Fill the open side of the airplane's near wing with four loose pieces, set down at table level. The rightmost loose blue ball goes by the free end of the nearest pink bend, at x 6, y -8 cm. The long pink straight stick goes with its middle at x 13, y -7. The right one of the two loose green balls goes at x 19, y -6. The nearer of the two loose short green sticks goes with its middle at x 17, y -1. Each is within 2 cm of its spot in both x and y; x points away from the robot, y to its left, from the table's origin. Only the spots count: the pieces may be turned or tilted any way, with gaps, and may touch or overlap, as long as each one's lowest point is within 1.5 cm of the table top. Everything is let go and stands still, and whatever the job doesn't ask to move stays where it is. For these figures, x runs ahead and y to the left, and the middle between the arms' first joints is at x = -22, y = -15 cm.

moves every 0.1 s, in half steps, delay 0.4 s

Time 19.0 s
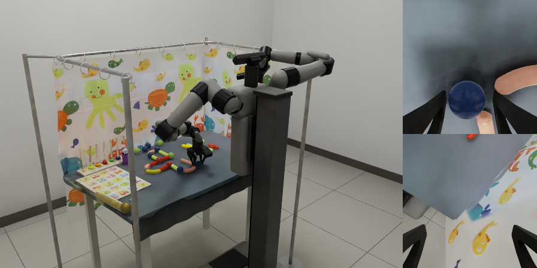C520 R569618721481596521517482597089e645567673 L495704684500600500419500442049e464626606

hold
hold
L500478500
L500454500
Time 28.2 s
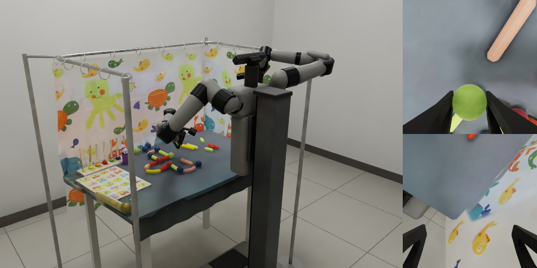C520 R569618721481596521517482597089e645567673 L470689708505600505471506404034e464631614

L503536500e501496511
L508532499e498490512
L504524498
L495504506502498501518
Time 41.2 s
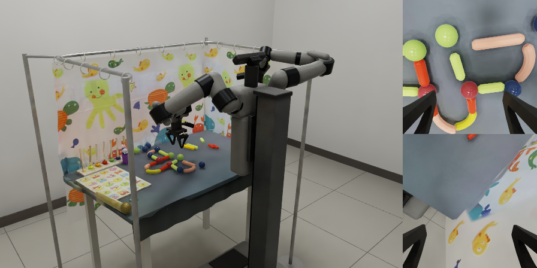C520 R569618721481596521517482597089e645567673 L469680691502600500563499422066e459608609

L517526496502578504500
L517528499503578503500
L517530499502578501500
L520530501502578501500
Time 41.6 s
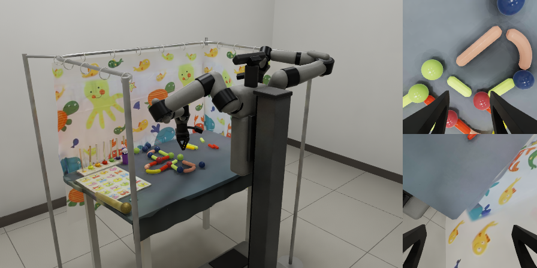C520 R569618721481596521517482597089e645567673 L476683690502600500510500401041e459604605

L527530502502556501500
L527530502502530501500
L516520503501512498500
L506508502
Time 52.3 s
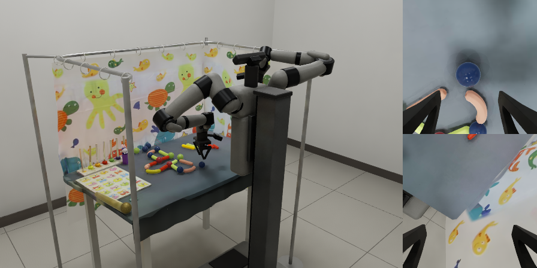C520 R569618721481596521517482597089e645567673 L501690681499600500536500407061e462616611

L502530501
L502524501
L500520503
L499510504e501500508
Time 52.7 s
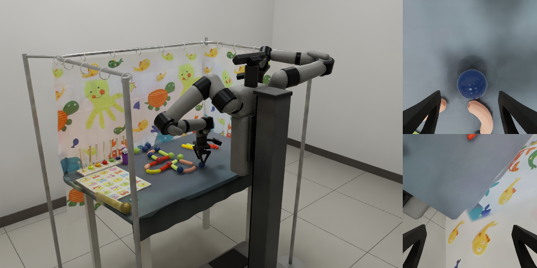C520 R569618721481596521517482597089e645567673 L500698681499600500536500407061e463620612

L500504506e499496507
hold
hold
hold
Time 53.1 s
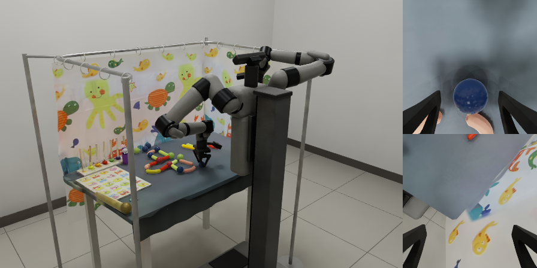C520 R569618721481596521517482597089e645567673 L501702681499600499536500407061e464623612

hold
L497500500500500503465
L497500500502500501465
L499500502502500501478
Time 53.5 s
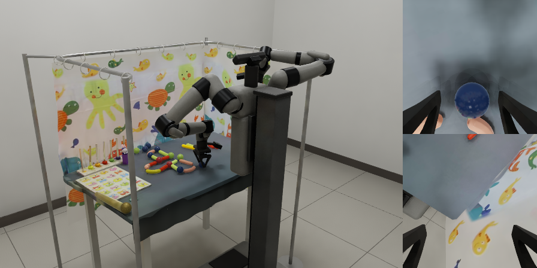C520 R569618721481596521517482597089e645567673 L501703681500600500536500407061e464623612

L499500502500500500492
L500498500500500500492
L498500499500498500492
L500494500
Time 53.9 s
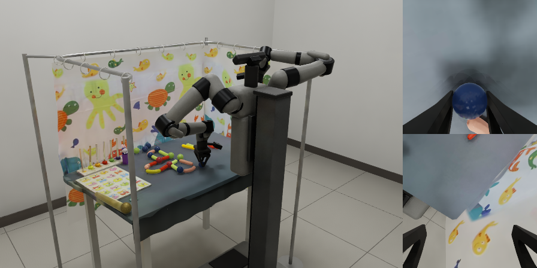C520 R569618721481596521517482597089e645567673 L501703681499600500536500407034e464622612

L499488502
L492486504
L486484507
L478490510
L480494512
L484500507
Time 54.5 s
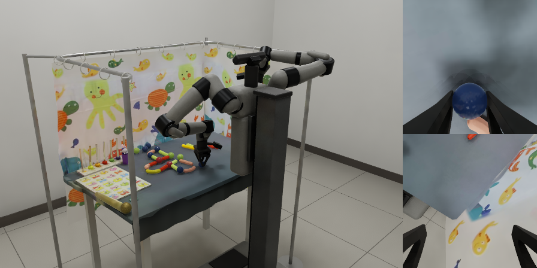C520 R569618721481596521517482597089e645567673 L501702682499600500536500407034e464622612

L487502502
L492506501
L493508499e498492506
L497510497e498494506
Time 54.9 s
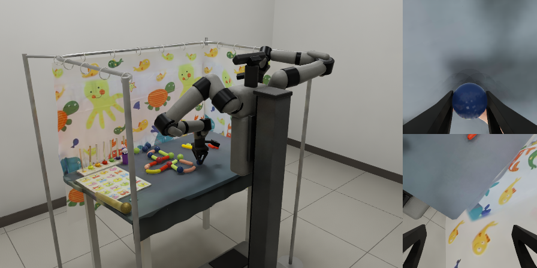C520 R569618721481596521517482597089e645567673 L498700684499600501536501407034e463621612

L497506503
L504506501
L503508500
L504506498500502500517
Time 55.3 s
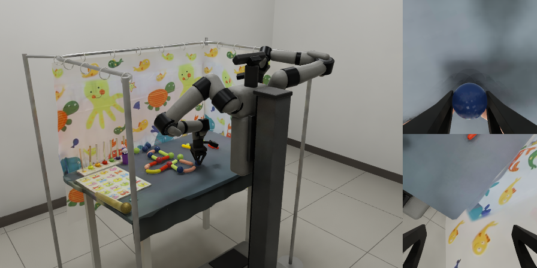C520 R569618721481596521517482597089e645567673 L495702684499600500537500407034e463620612

L503504500500502500517
L504502498498502499513
hold
hold
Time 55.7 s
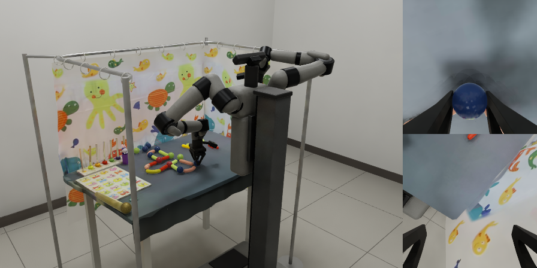C520 R569618721481596521517482597089e645567673 L495702684498600500537501407036e463620613

hold
hold
hold
hold
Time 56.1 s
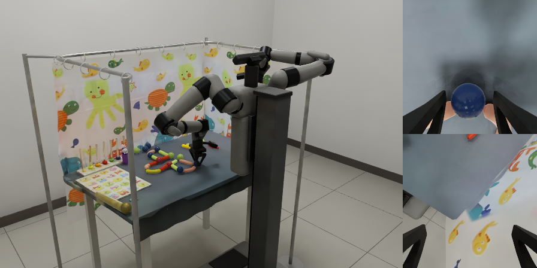C520 R569618721481596521517482597089e645567673 L495702684499600500536501407050e463620613

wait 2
L502480501
L500460500
L496420502502500501508
L490394499502498501508
L448392508502498501537
L410406513500498503533
L382432518500496506520
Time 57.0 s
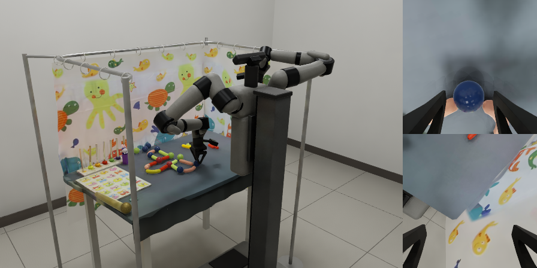C520 R569618721481596521517482597089e645567673 L496698685500600500535500406051e462617612

L397456510e496442473
L422476505e499454486
L439478506
L469484508
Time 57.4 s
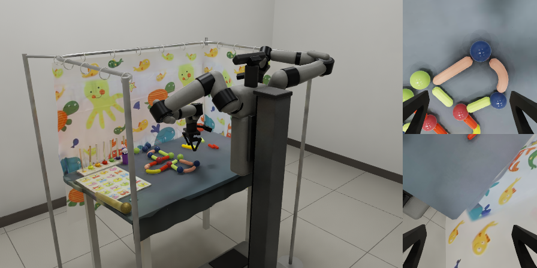C520 R569618721481596521517482597089e645567673 L485678687500600501535501406087e460605608

L486492504
L497498500
L497498500
L497498500
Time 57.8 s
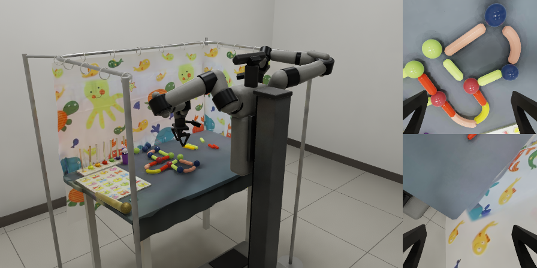C520 R569618721481596521517482597089e645567673 L472674688500600499536499407089e459598605

L497498500
L497498500
hold
hold
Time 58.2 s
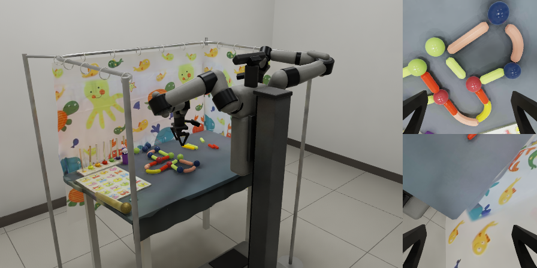C520 R569618721481596521517482597089e645567673 L472673689500600500536500407089e459597605

hold
hold
hold
hold
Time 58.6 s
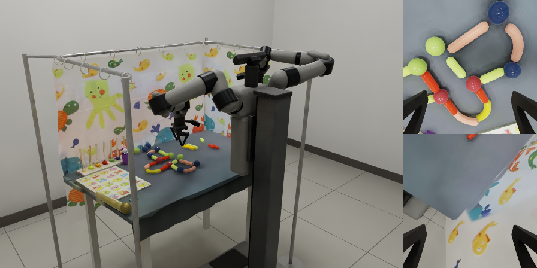C520 R569618721481596521517482597089e645567673 L472673689500600500536500407089e459597605

hold
hold
hold
hold
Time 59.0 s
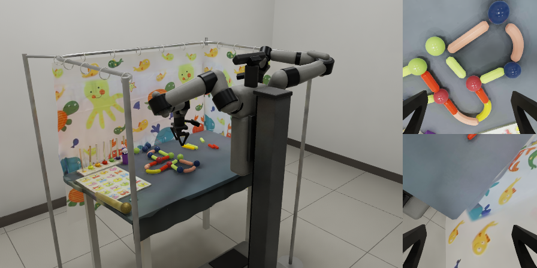C520 R569618721481596521517482597089e645567673 L472673689500600500536500407089e459597605

done
